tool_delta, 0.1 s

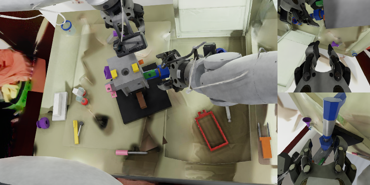R -114 768 347, -63 64 45, 7 62 -78, 72. L -166 650 408, 16 99 0, -97 16 -18, 24. Camera 847, -21 92 34, 97 23 0

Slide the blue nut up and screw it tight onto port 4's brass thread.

R501506500515500497499 L500500500500500500501
